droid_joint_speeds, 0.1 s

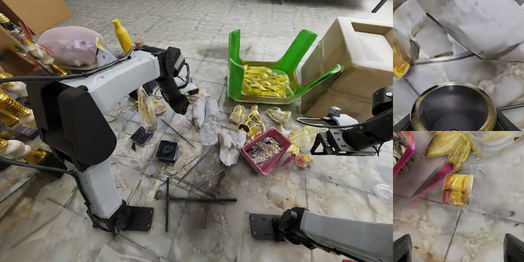R joints -31 87 74 -76 0 -31, 224 -404 136, 0 0 -100, 1 -100 0, 74. L joints -19 120 106 -67 6 30, 415 104 106, 13 -15 -98, -77 -64 0, 50. Camera 53 4 541, 50 5 -87, 5 -100 -2

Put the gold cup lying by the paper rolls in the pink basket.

[-0.05, -0.05, -0.05, 0.04, -0.05, 0.62, 0.25, -0.26, -0.13, 0.05, -0.10, 0.00, -0.28, 0.52]
